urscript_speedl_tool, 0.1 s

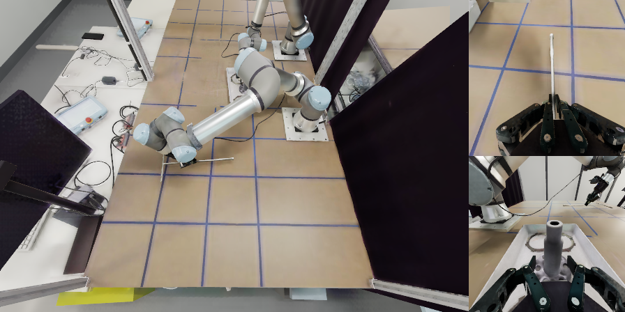R 110 864 1010, 9 45 -89, -100 0 -10, 72. L -183 862 425, 50 86 5, 10 0 -99, 11. Camera 914, 3 88 47, 100 -3 0

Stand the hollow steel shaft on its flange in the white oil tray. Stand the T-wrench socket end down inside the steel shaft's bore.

speedl(in_tool([0.028, 0.000, -0.052, 0.00, 0.00, 0.00]), a=5) # right
rq_move(44) # right
speedl(in_tool([0.000, 0.000, 0.000, 0.00, 0.00, 0.00]), a=5) # left
rq_move(255) # left
